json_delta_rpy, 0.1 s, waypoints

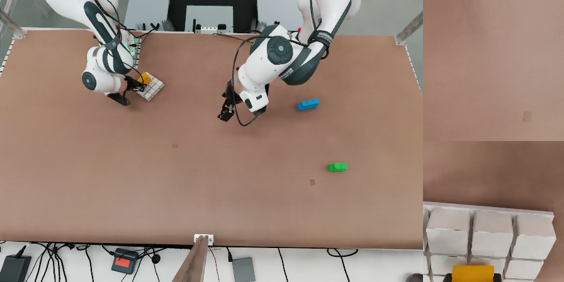R 220 -354 51, -51 27 -82, -49 -87 2, 32. L 491 65 312, -7 -34 -94, 98 -18 -1, 89. Camera 880 34 1037, -33 -1 -94, -2 100 0

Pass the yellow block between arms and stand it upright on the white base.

{"right": {"position": {"x": 4.8, "y": 6.0, "z": -10.5}, "rotation": {"roll": 0.5, "pitch": -1.1, "yaw": -1.4}, "grip": 0.00}, "left": {"position": {"x": -0.5, "y": 0.0, "z": -0.1}, "rotation": {"roll": 0.0, "pitch": -0.1, "yaw": 0.0}, "grip": 1.00}}
